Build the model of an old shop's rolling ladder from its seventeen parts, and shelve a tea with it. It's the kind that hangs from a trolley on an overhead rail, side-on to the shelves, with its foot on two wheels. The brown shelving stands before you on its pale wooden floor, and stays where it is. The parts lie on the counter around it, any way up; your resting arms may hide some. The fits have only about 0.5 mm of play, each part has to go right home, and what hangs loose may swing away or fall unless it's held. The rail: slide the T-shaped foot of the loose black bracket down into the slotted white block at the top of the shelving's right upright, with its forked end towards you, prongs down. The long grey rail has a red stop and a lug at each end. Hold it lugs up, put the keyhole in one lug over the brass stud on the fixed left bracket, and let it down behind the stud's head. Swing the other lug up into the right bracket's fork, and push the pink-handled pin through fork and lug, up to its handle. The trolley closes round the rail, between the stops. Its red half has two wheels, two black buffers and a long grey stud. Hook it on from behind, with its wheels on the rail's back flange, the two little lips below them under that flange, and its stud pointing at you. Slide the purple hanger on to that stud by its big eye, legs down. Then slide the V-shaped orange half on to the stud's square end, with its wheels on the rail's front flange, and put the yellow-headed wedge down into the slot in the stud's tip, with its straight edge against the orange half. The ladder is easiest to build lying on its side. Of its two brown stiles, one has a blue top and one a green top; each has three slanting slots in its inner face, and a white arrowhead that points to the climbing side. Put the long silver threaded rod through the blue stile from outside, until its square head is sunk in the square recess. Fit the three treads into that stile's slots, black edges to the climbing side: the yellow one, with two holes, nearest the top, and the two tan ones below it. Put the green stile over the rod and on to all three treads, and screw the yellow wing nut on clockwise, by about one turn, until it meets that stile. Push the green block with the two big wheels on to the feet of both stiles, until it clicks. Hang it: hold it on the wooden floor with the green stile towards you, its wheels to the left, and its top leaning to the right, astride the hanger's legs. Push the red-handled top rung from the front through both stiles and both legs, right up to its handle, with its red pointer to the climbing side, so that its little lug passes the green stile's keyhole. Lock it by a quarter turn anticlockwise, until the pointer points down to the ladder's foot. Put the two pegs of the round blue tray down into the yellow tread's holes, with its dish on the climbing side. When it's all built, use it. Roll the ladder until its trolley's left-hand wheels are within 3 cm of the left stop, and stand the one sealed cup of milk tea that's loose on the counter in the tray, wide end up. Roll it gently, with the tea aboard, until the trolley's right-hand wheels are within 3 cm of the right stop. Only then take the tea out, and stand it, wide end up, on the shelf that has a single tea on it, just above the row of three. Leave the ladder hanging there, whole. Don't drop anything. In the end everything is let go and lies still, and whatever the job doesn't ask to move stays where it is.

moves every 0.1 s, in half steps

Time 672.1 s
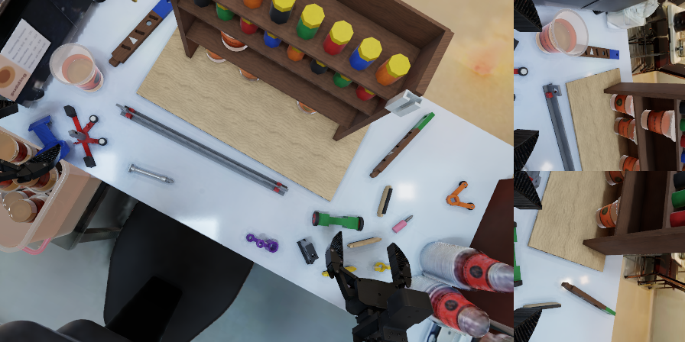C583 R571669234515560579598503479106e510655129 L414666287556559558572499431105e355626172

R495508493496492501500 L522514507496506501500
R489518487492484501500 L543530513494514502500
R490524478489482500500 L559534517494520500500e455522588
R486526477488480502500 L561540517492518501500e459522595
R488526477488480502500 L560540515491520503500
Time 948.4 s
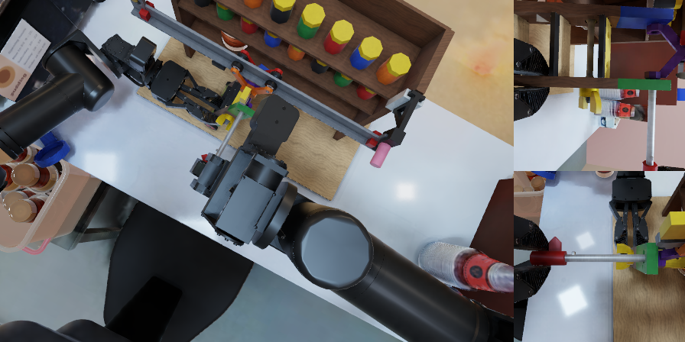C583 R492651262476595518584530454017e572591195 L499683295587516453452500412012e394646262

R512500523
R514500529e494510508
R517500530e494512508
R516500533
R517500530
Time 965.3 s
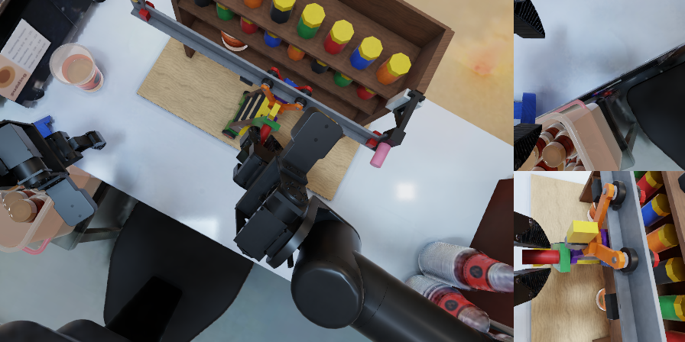C583 R516652279504584555584527453023e576589185 L417690273489598513416498445095e345606259

R499504496e500490500 L439512496518508509500
R499504496 L465508496508504506500
R496504495 L471506497506502506500
R497504497 L472506504510504505500
R497504497 L468508501510504503500
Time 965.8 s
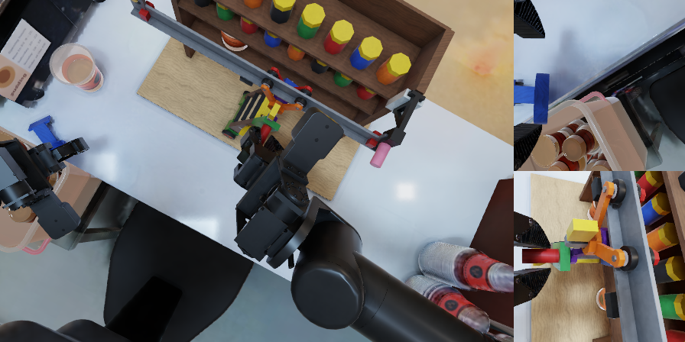C583 R516652279504584555584527453023e576588185 L408692273485596523414499449095e342601256

R497504497 L475506500508502504500
R497504497 L478504499506500504500
R497504497 L483504500505500502500
R497502497 L484504502
L486502503503502501500
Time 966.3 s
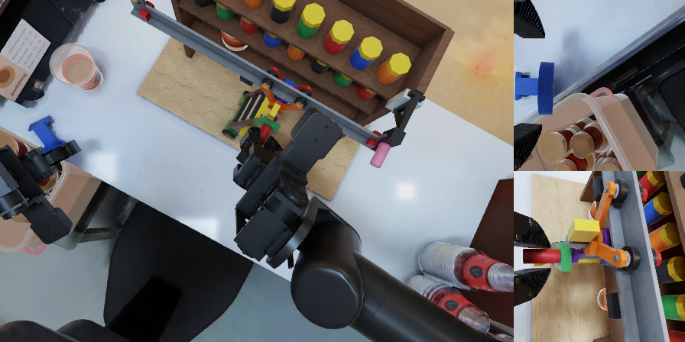C583 R516652278504584555584527453023e576588186 L403693273483594529413500451095e340599254

L489502504505502502500
L490502501
L487504500503500501500
L491502503
L496502501
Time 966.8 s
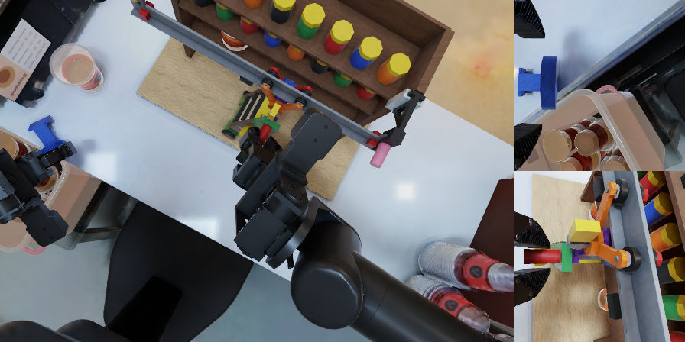C583 R516652278504584554584527453023e576588186 L401693273483593532412500452095e340598253

hold
hold
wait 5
L496516508
L491534512
L488542513
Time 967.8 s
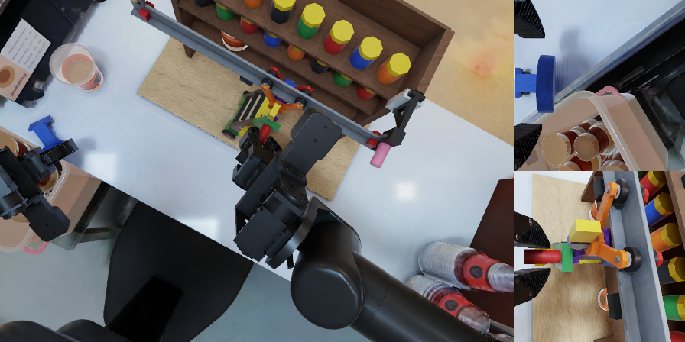C583 R516652278504584554584527453023e576588186 L400697275483593532412501452095e340599254

L488546513500500500500
L488544513
L487544511
L491536510
L494528506
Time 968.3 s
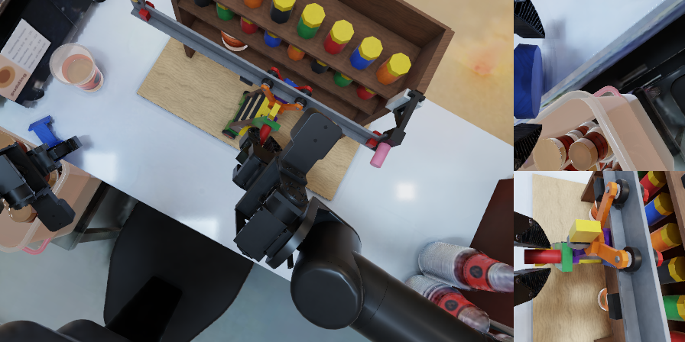C583 R516652278504584554584527453023e576588186 L398707278483593533412501452095e341603254

L497514503500500500460
L497504499498500501460
L499502498498500501460
L500500500500500500460
L500500500500500500460
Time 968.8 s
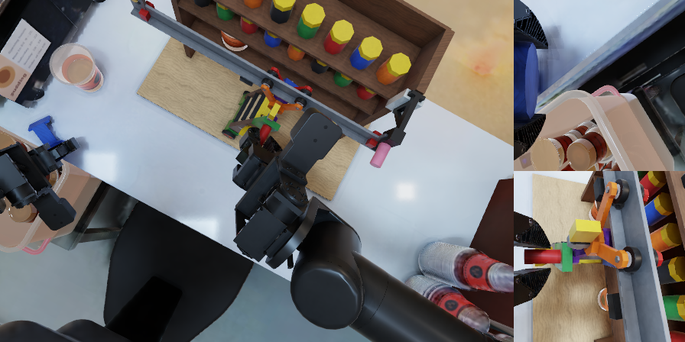C583 R516652278504584554584527453023e576588186 L398709278483593532412501452076e341603254

L500500500500500500460
L500484500
L500468500
L501450502
L501442504
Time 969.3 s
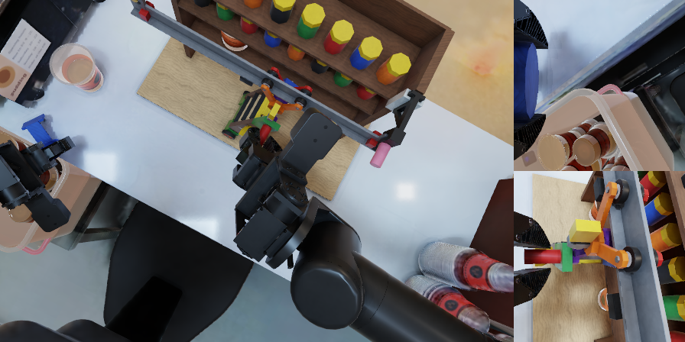C583 R516652278504584554584527453023e576588186 L397703278483593532412500452076e340599254

L501462504
L503488501
L502498499
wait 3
L516492503506508498490
L529486505509516497490
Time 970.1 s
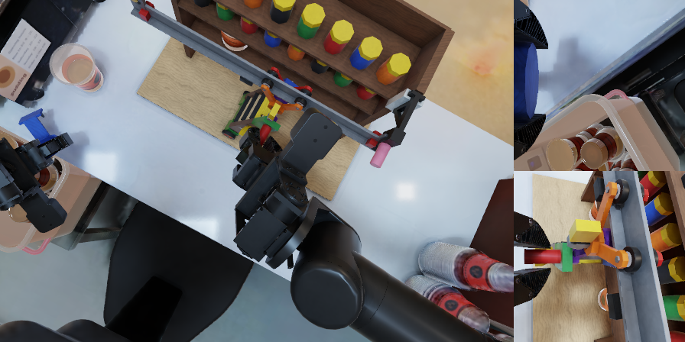C583 R516652278504584554584527453023e576588186 L400697280485592536411503455076e339596253

L544480499513526495490
L556474502517530494490
L559476500517532494490
L561476504519532493490
L561478506519532493490
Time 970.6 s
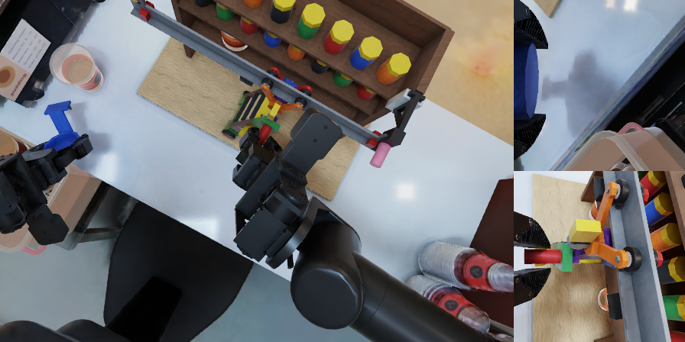C583 R516652278504584554584527453023e576588186 L415690282503585553402514484076e340599253

L563480505519532493490
L564482507519532493490
L562484508519532493490
L566486513519534493490
L567488517519534493490
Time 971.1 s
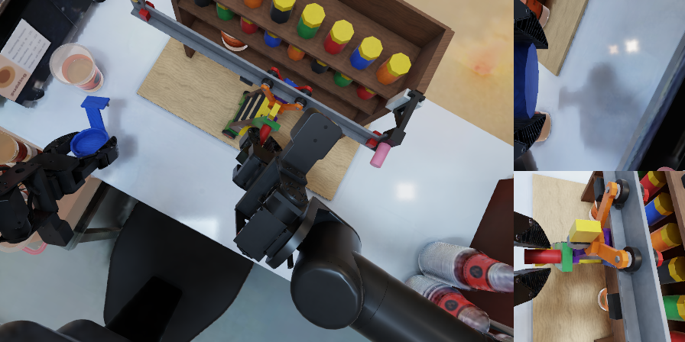C583 R516652278504584554584527453023e576588186 L432686284527574562404520517076e341602254

L569490520517534494490
L569494520517534494490
L541496515511520496490
L539502516509518497490
L562504519511528494490
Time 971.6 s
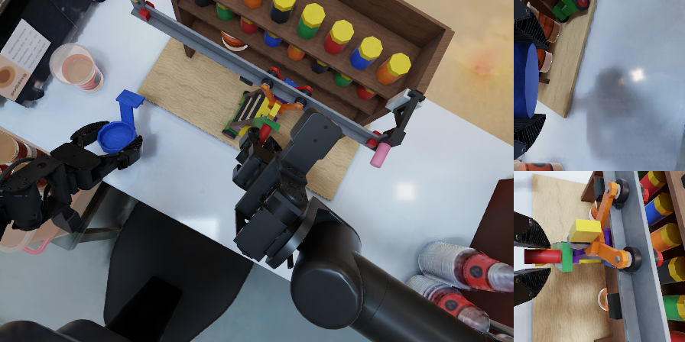C583 R516652278504584554584527453023e576588186 L447686287546565561412521543076e342606255

L545502518509520497490
L543502519509520497490
L560508519511530494490
L546506522509522497490
L544508523508518497490
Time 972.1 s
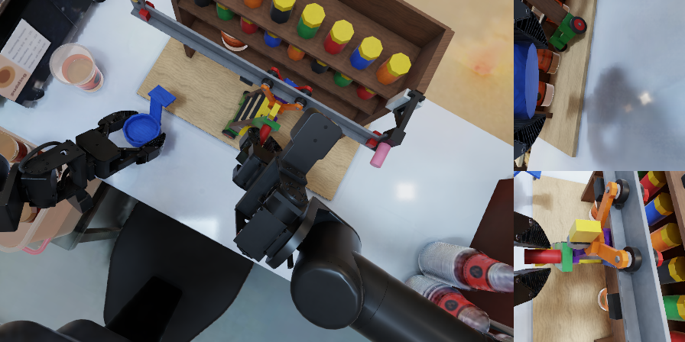C583 R516652278504584554584527453023e576588186 L460687291560559554425520562076e346610257

L553508519507524495490
L548508521509522497490
L524504515506510498490
L520504510504508499490
L525506510504512499490
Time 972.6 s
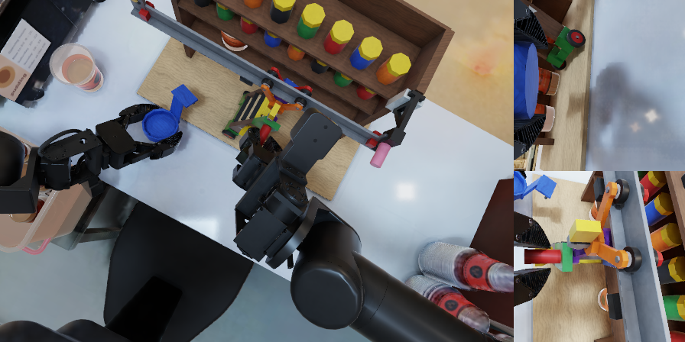C583 R516652278504584554584527453023e576588186 L468689293569555548434519573076e349615259

L526504512506512498490
L519504512504508499490
L515504507502506499490
L513502506504506499490
L510500505504506499490
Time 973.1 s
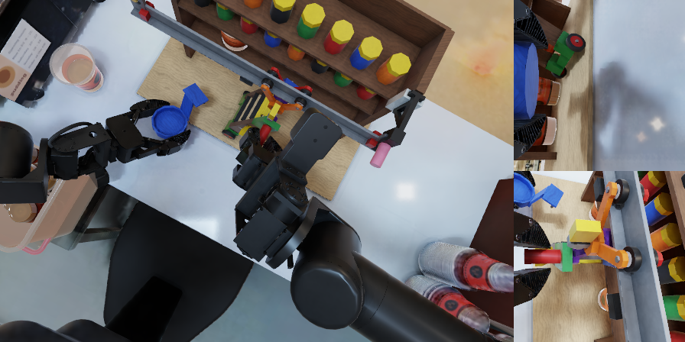C583 R516652278504584554584527453023e576588186 L473690295573553543441518579076e351617260

L508502506
L510502505502504499490
L512502504
L508502506502504499490
L505500502
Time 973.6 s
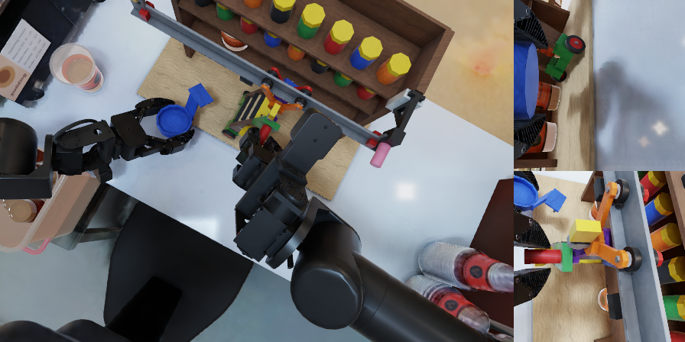C583 R516652278504584554584527453023e576588186 L476691296575551541444517581076e353619261

hold
hold
hold
Le493518479
Le488538455
Le487548445
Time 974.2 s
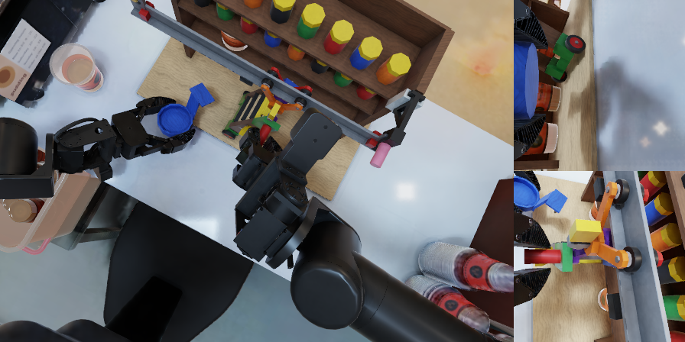C583 R516652278504584554584527453023e576588186 L476691296575551541445516582076e352624256

L496500499e492548441
L496500501e496546442
Le501546442
Le505546443
Le510544444
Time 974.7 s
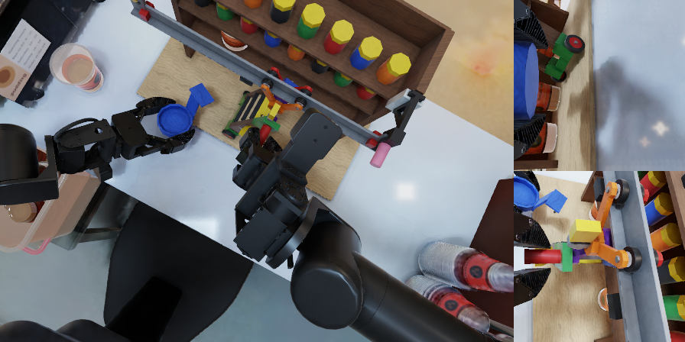C583 R516652278504584554584527453023e576588186 L476691296575552541445516582076e352635242

Le514542444
Le519542445
Le522540443
hold
hold
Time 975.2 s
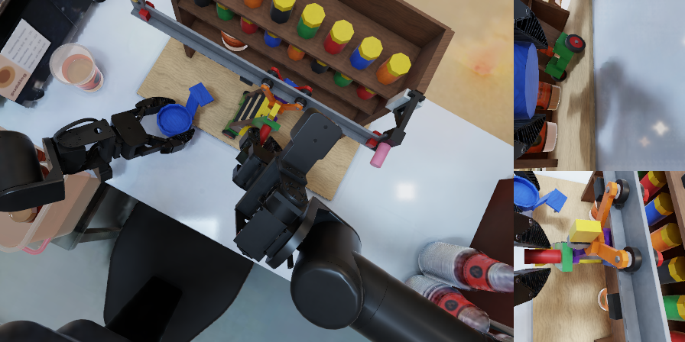C583 R516652278504584554584527453023e576588186 L476691297575551541444517581076e356644231

hold
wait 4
L507494502501508496490
L514488504502514493490
L520484514505520490490
L528478513505528485490
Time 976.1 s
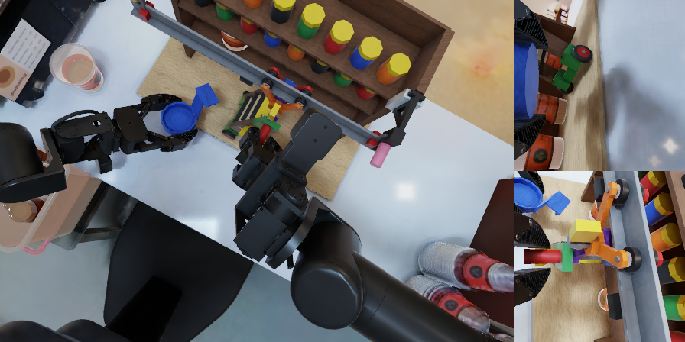C583 R516652278504584554584527453023e576588186 L479688296582547533454519587076e356643233

L528478518507530483490
L528478518507530483490
L526482519507528483490
L526480520507528483490
L528480518507530483490
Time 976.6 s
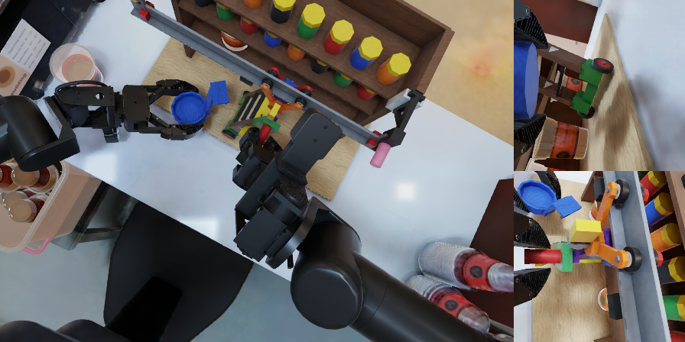C583 R516652278504584554584527453023e576588186 L487682299595529507487519597076e362644243

L530478519507530483490
L530478519508530487490
L530478519509532490490
L528476520511532496490
L528478520513532500490
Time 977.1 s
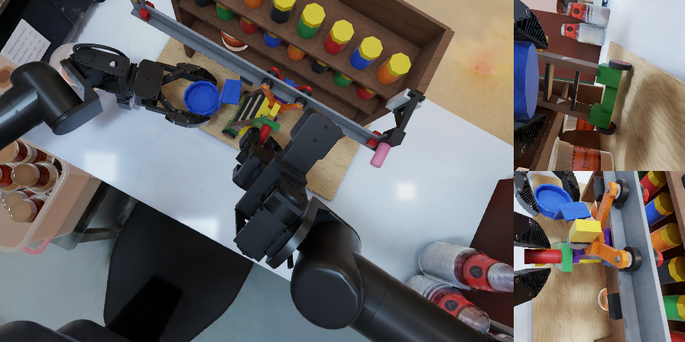C583 R516652278504584554584527453023e576588186 L493677302596521481516513598076e374645253

L526478519516532503490
L526480519517530507490
L523480517517528511490
L521480516517528511490
L520486510512520509490
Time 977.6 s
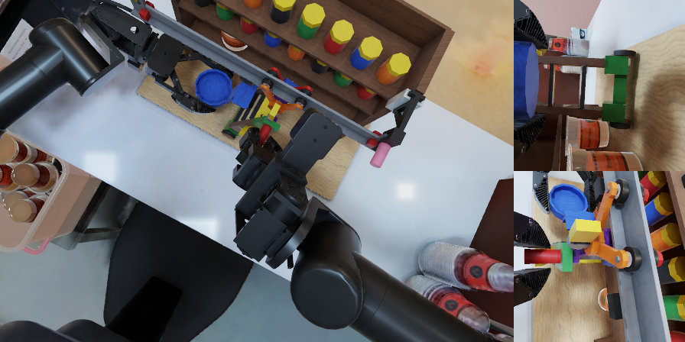C583 R516652278504584554584527453023e576588186 L499673305584533458544501590076e389640267

L523490505508512506490
L523498494503506503490
L525498491
L520500491
L511498494
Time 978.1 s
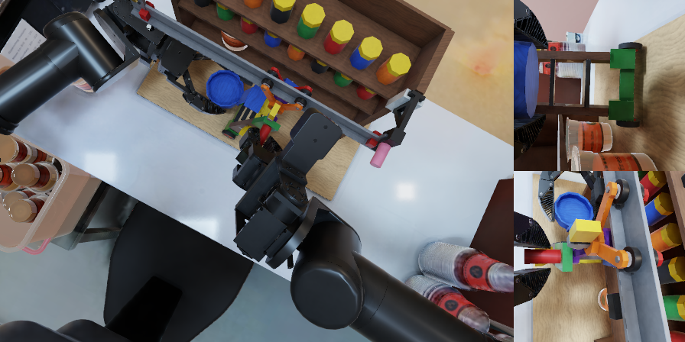C583 R516652278504584554584527453023e576588186 L504672303582535455548500588076e394639270

L509500497
L511502496
L511500494e500492506
L509500497e498492507
L508500497
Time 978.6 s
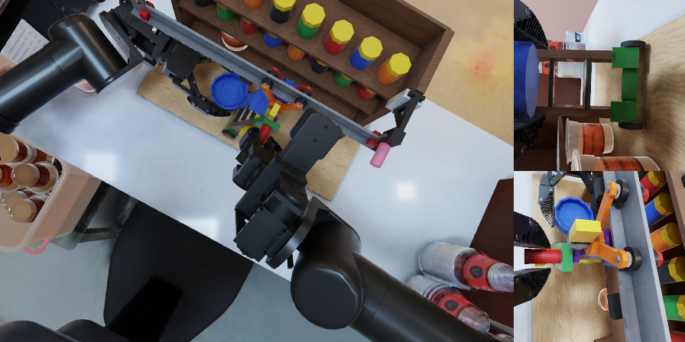C583 R516652278504584554584527453023e576588186 L507672302582535455548500588076e394638270

L509500497
L509500497
L506500498
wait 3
L499504503
L499508503
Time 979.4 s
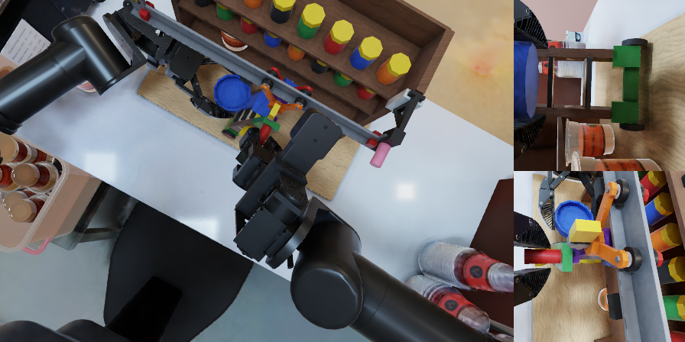C583 R516652278504584554584527453023e576588186 L508673301582535455548500588076e395638270

L499510503
L500510500
L499512498
L499514498
L499512498
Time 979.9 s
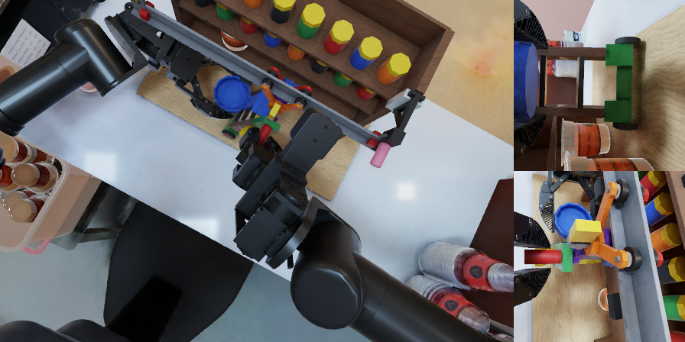C583 R516652278504584554584527453023e576588186 L508675302582535455548500588076e396639270

L500512500
L498512501
L498514501
L500510500
L499508498
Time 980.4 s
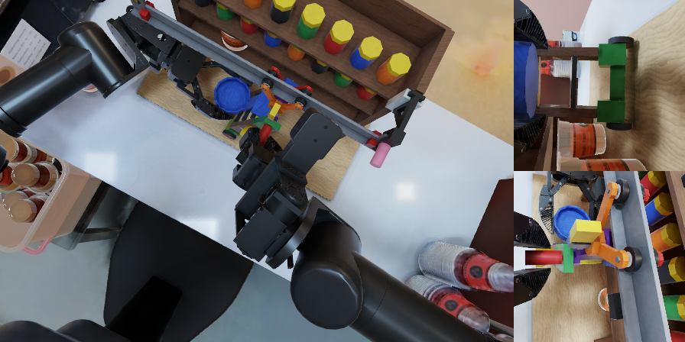C583 R516652278504584554584527453023e576588186 L508678302582535455548500588076e397639270

L498504501
hold
hold
hold
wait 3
L500500500502500499514
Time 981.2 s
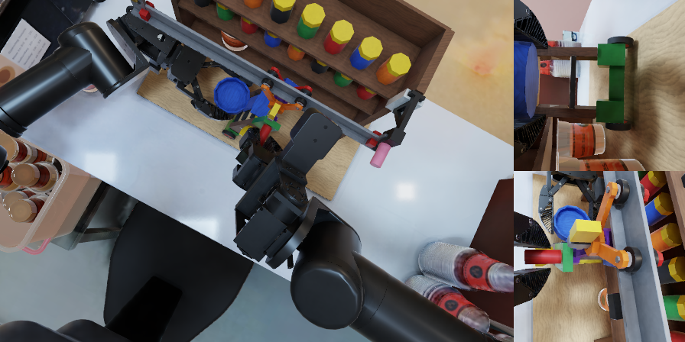C583 R516652278504584554584527453023e576588186 L508678302582535455548500588076e397639270

L500500500502500499514
L500500500500500500512
L499500498500500500505
hold
hold
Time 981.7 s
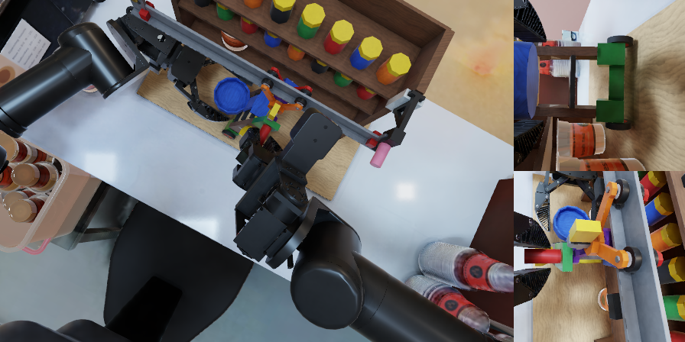C583 R516652278504584554584527453023e576588186 L508678302582535455548499588089e396639270

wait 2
L492480503
L484458508
L478450510501498497500
L477454506501496497500
L464476489501482497500
